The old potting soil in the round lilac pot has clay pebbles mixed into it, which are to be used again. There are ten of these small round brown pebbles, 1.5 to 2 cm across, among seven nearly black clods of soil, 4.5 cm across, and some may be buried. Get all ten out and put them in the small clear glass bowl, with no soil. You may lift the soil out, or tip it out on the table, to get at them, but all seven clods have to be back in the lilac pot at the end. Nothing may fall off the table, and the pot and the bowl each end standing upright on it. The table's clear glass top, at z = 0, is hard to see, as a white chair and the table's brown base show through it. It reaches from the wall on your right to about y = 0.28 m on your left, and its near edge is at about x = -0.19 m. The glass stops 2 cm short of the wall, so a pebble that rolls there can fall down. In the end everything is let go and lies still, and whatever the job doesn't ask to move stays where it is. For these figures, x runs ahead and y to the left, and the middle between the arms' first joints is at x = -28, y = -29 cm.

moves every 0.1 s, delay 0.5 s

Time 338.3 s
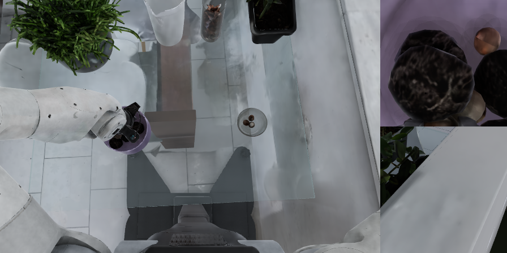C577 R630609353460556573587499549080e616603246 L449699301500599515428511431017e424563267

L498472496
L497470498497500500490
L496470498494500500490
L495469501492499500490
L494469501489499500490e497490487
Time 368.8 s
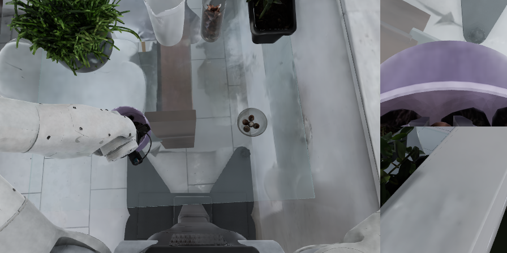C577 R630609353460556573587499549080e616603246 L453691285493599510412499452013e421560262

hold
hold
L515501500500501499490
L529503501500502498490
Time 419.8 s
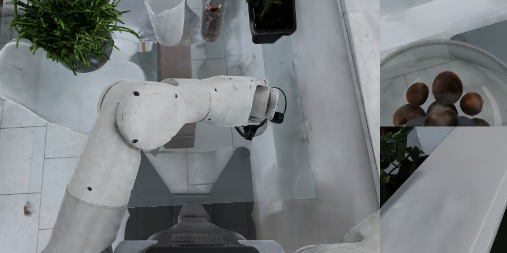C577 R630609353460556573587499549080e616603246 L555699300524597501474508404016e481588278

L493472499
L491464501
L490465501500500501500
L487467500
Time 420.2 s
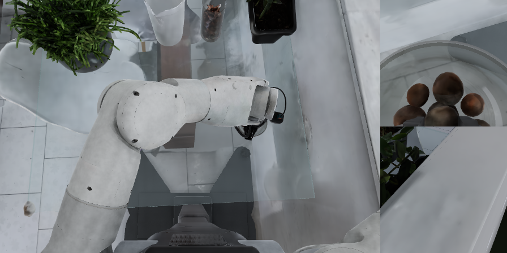C577 R630609353460556573587499549080e616603246 L555699300524597501473508404023e480588278

L485468500501500501500
L479472500500500502500
L476475499
L472480500501500502500
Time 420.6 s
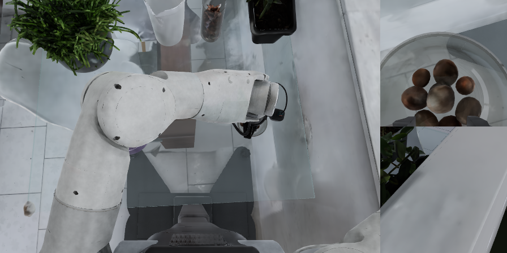C577 R630609353460556573587499549080e616603246 L551687299523597500473507404029e475579278

L469484499
L467490499500500502500e472489498
L465495499500500502500e472492498
L467498497500500502500
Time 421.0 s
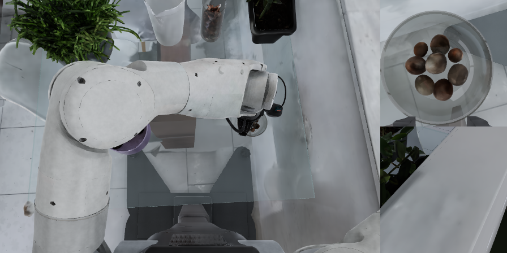C577 R630609353460556573587499549080e616603246 L544677299521598500473506404029e470570276

L466499498
L465500499500500502500
L465500498
L466500498500500502500
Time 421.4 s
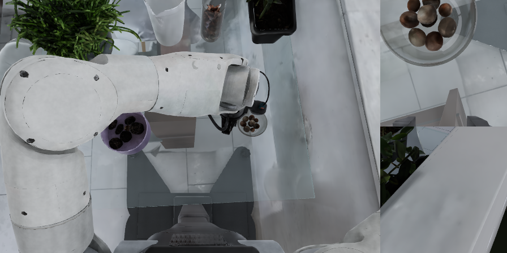C577 R630609353460556573587499549080e616603246 L531672299518598501473506404029e459564275

L465500498
L465500498500500502500
L465500498500500503500
L466500498e475497491
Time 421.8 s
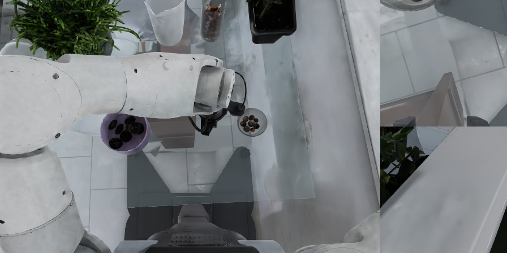C577 R630609353460556573587499549080e616603246 L516672298515599500473504404029e449560273

L466500498500500502500e474498491
L466500497
L466500498500500501500
L465500498500499502500
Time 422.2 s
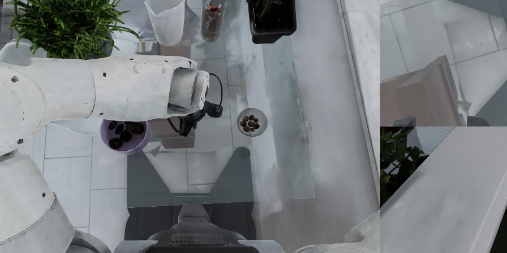C577 R630609353460556573587499549080e616603246 L503672298512599500473503404029e441558270

L466500498
L466500498500500502500
L466500497
L467500497500500502500
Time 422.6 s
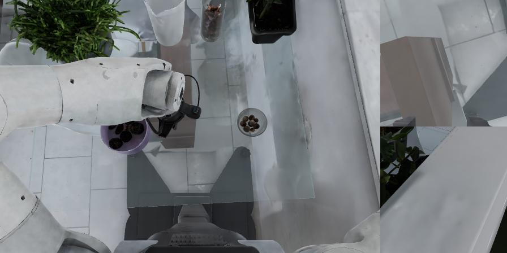C577 R630609353460556573587499549080e616603246 L487673297509600500472503404029e431557266

L466500498
L466500498500500502500e480501485
L466500498
L482500498
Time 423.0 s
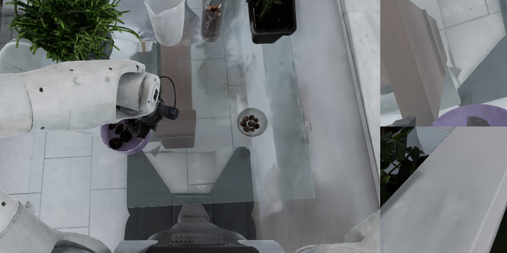C577 R630609353460556573587499549080e616603246 L474673296506600500473502404029e424555261

L483500498501499501500
L480500498
L480500498
L489499499
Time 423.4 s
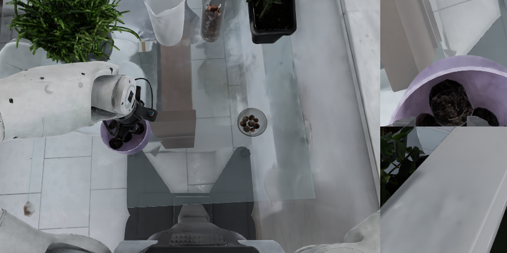C577 R630609353460556573587499549080e616603246 L460673296503600500472501404029e418555256

L492499499500500501500
L491500499
L490500499
L492500499
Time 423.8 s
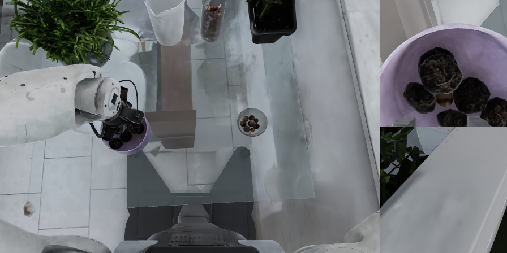C577 R630609353460556573587499549080e616603246 L452673295502600500473501404029e414554252

L494500500
L495499500
L495499501
L496499501500500500500
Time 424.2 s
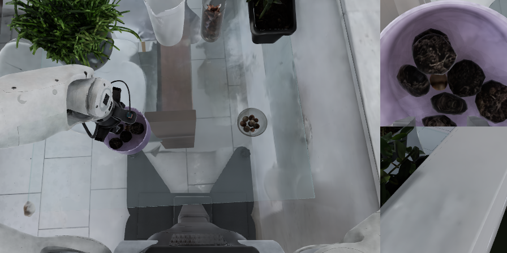C577 R630609353460556573587499549080e616603246 L447674295501600500473500404029e412554250

L496500500
L496500500
hold
hold
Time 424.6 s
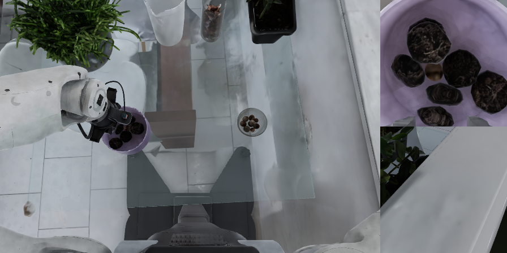C577 R630609353460556573587499549080e616603246 L445674295501600500473500404029e411554249

hold
hold
L506509502499500495523
L511519504497500489523
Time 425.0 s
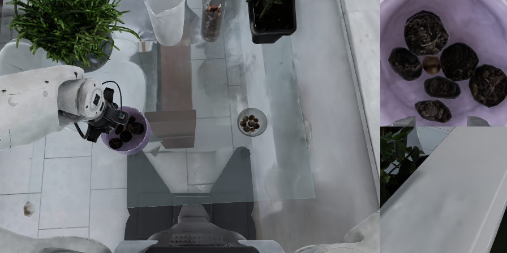C577 R630609353460556573587499549080e616603246 L443674295500600500473500404029e410554248

L510522503496500488511
L508519503497500490500
L507515503498500491500
L504509501499499495500
L503507501499499497500
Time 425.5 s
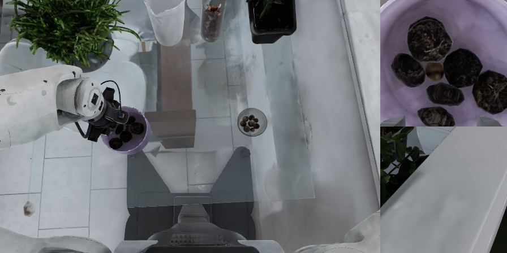C577 R630609353460556573587499549080e616603246 L444676295506600499473500404045e409556249

L505507502499500496500
L504508501499500495500
L504507501499500496500
L503505501499500497500
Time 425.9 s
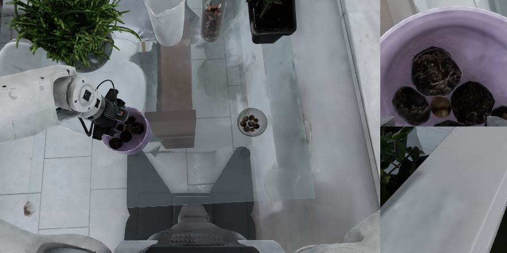C577 R630609353460556573587499549080e616603246 L447683296520598495473500404051e406564252

L503504501499500497500
L503505501499499497500
L504505501499499497500
L503503501
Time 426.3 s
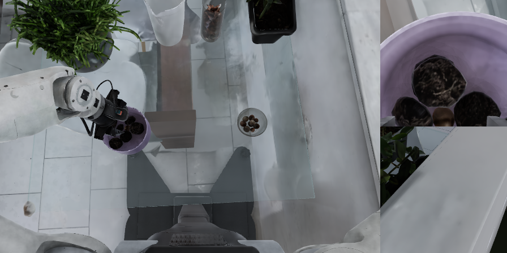C577 R630609353460556573587499549080e616603246 L449685297525597493473500404051e405566253

L502501500
hold
hold
hold
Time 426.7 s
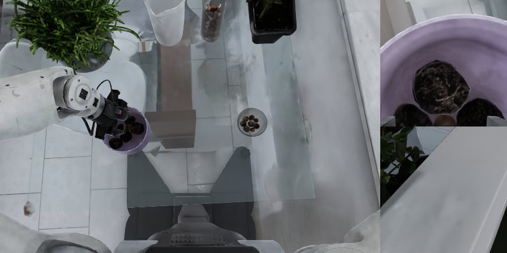C577 R630609353460556573587499549080e616603246 L450687297529596492473500404051e404568254

hold
hold
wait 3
L502504500
L504507500
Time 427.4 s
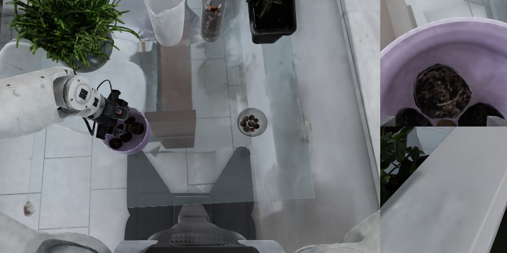C577 R630609353460556573587499549080e616603246 L450688297530595492473500404051e404569254

L504509499
L504509499
L504509499
L504508500
L503508500
L503509500
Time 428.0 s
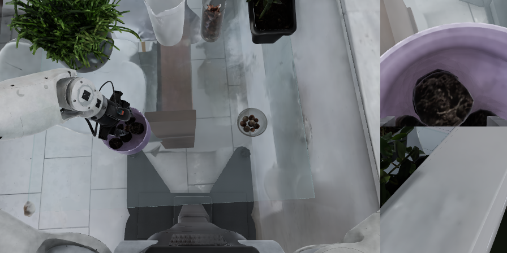C577 R630609353460556573587499549080e616603246 L452690297530595492473500404051e405570256

L502509500
L501507500
L501506500
L501505500
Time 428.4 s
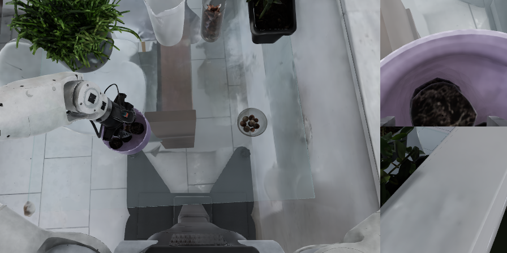C577 R630609353460556573587499549080e616603246 L453693296530595492473500404051e406572258

L501505500
L500505501
L500505501
L500503501
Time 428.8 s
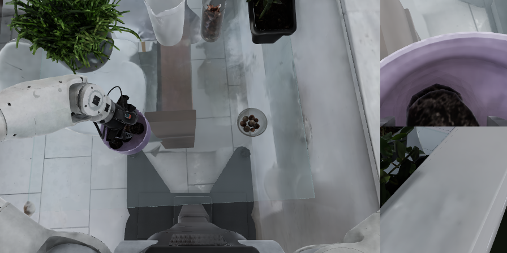C577 R630609353460556573587499549080e616603246 L455696296530595492473500404051e407574260

hold
hold
hold
hold
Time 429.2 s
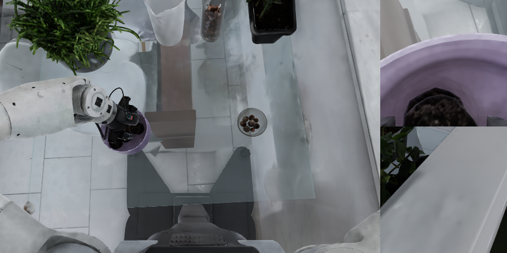C577 R630609353460556573587499549080e616603246 L455698296530595492473500404051e407574261

L500500500500501500476
L500500500500501500476
L500500500500500500485
L500500500500500500485
L500500500500500500485
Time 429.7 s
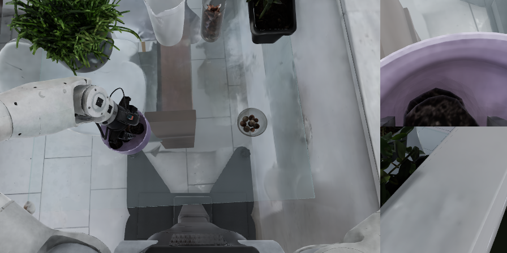C577 R630609353460556573587499549080e616603246 L455699296530595492473500404051e408575261

L499497499
L498493498
L497493495500505500490
L497495493500510500490
L499497491500515500490
L499499491500518500490
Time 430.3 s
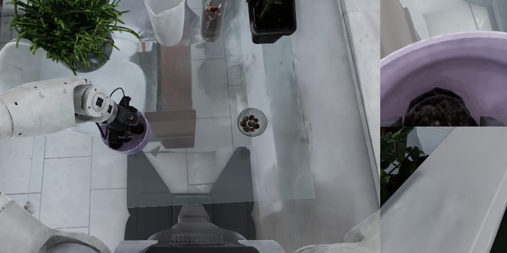C577 R630609353460556573587499549080e616603246 L455698296530595492473500404043e408575261

L499500491500517501490
L499500493500514501490
L500500493499512500490
L499500494499511500490
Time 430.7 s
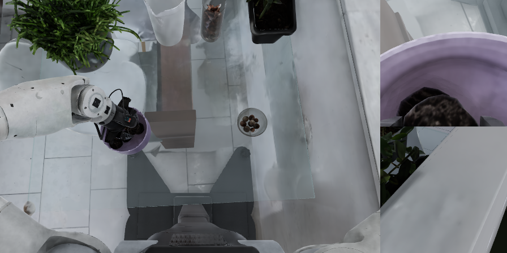C577 R630609353460556573587499549080e616603246 L454696294529595488460500408043e408573260

L499501495500511500490
L499500495500511500490
L500500496500509500490
L500500498500504500490
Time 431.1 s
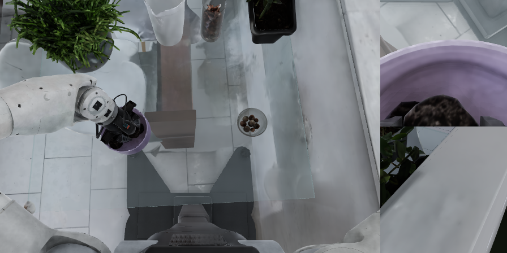C577 R630609353460556573587499549080e616603246 L454696290525595482440500420043e410572262

hold
hold
hold
L501504499
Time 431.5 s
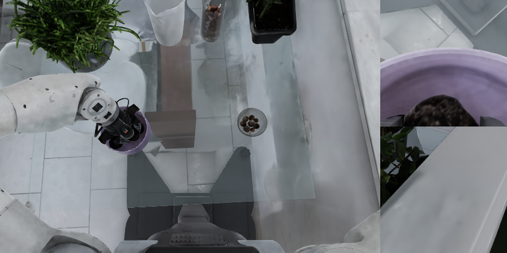C577 R630609353460556573587499549080e616603246 L454696289522595478430500429043e411571263

L502508498
L502509498
L502509498
L501507499
L501506499
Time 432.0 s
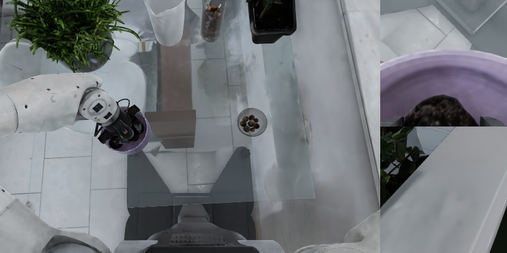C577 R630609353460556573587499549080e616603246 L454697288522595478428500430043e412572264

L501506500
L501506500
L501506500
L501505500
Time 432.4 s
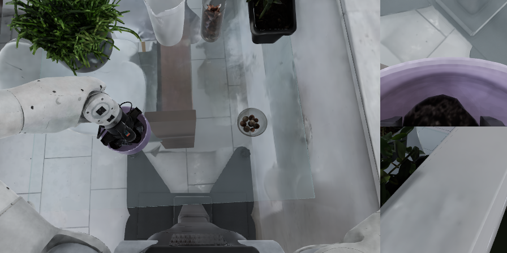C577 R630609353460556573587499549080e616603246 L455700287522595477428500430043e412574265

L501505500
L501505500
L500503500
hold
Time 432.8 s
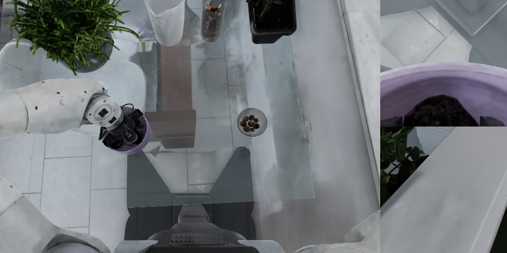C577 R630609353460556573587499549080e616603246 L455702287522595477428500430043e413575266

hold
hold
hold
hold
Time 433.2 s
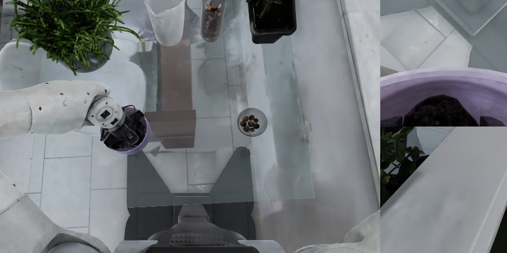C577 R630609353460556573587499549080e616603246 L456704286522595477428500430043e413576267

L500500500500500500514
L500500500500500500506
hold
hold
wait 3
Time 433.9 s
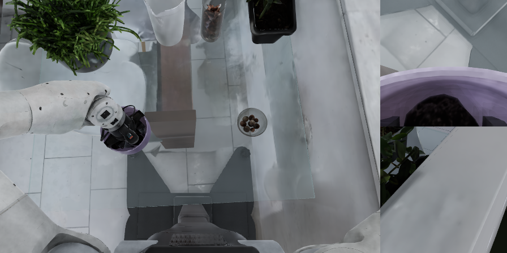C577 R630609353460556573587499549080e616603246 L456704286522595478428500430049e413576267

L498493502
L497486503
L494473506
L491463508
L488460513504500503500
L486461514507500506500
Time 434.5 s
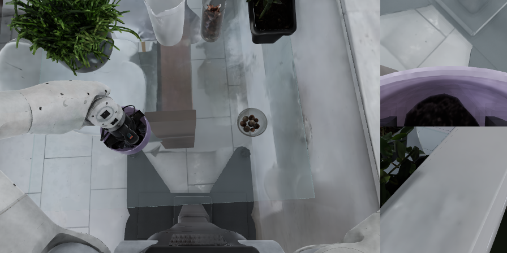C577 R630609353460556573587499549080e616603246 L456704287522595478428500430049e413576266

L484462514510500509500
L482463515513499512500e495475473
L490477508508500507500e495487483
L500492501
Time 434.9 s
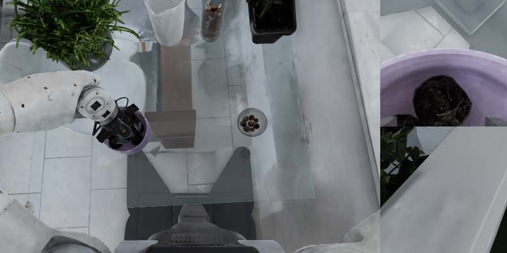C577 R630609353460556573587499549079e616603246 L453692289521595478428500431049e411569261

hold
hold
hold
hold
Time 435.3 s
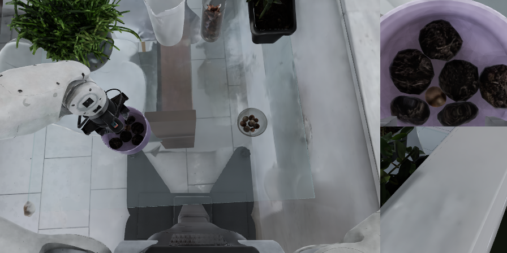C577 R630609353460556573587499549079e616603246 L446678295507599492429500430049e410559253

L500502499500492500475
L500504499501483500475
L500504499501481500487
L501504499501481499500
L501504500501481499500
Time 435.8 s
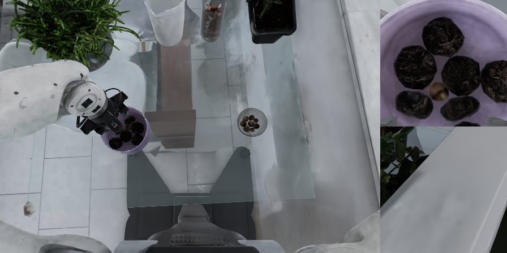C577 R630609353460556573587499549079e616603246 L446677295507599493428500430049e409558251

L500505499501481500500
L501505499501481500500
L502505497501482500500
L502505498502482500500
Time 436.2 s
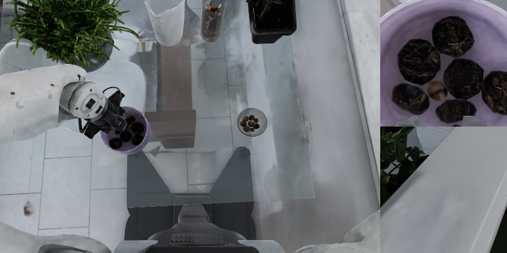C577 R630609353460556573587499549079e616603246 L446679295509600496446501416024e408559251

L502505498501482499500e488513495
L502505498501481499500e487515495
L502505499501481499500
L502505498501482499500
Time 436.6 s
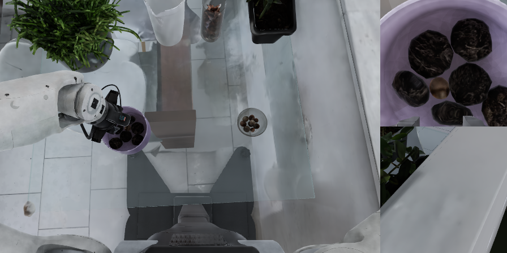C577 R630609353460556573587499549079e616603246 L446680296509600501473504404024e405561249

L502505499501481499500
L502505498501481499500
L502505498501482500500
L502505498501482500500
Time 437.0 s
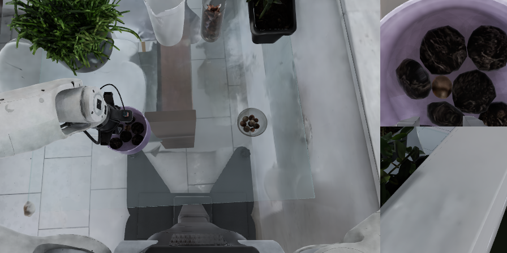C577 R630609353460556573587499549079e616603246 L446682296508599506501506400024e401566248

L503505498501482499500
L503506497501482499500e501503504
L502506498501481499500e505497507
L499505498501482501500
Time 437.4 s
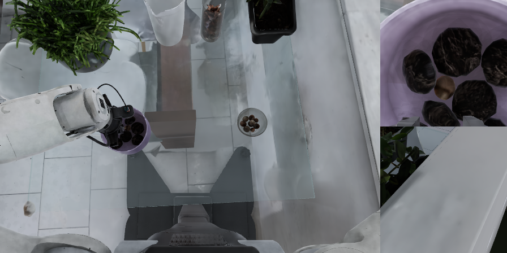C577 R630609353460556573587499549079e616603246 L446684296505599511532509406024e397572246

L500505498501482500500
L502503498500490499500
L501501499e504495504
Le505494504
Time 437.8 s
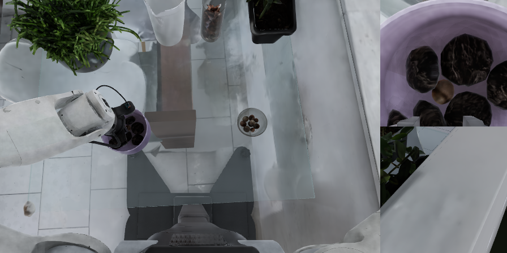C577 R630609353460556573587499549079e616603246 L446686295503599514555510417024e396576247

hold
hold
hold
hold
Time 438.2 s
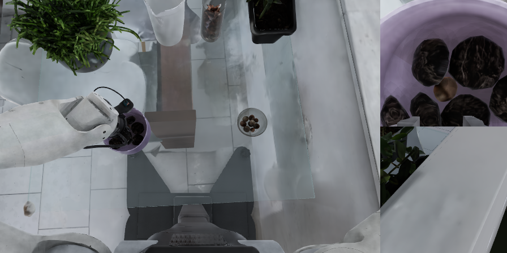C577 R630609353460556573587499549079e616603246 L447687295501599516570511429024e396577248

L500504500
L499508501
L498510501
L498510501e509495510
L499511501e510495511
L497510501
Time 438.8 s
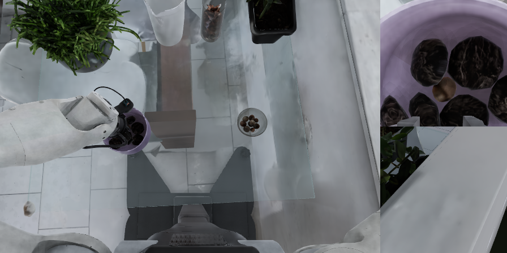C577 R630609353460556573587499549079e616603246 L446687295500599516570511429024e397575249

L498508500
L498508500
L499509501
L500510501
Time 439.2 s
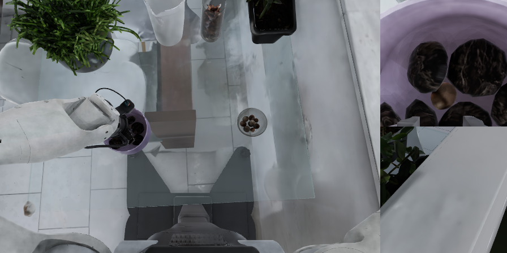C577 R630609353460556573587499549079e616603246 L446692296501599516570511429024e399575252

L500510502
L500510502
L500510501
L500507501
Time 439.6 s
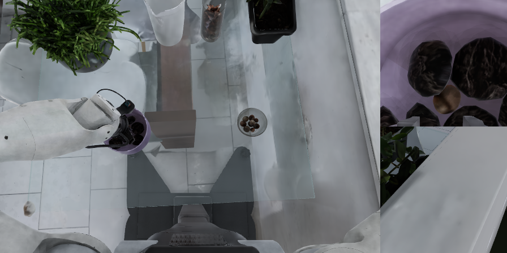C577 R630609353460556573587499549079e616603246 L445694296501599516570511430024e400576254

L500507501
L500509502
L500509502
L500508502
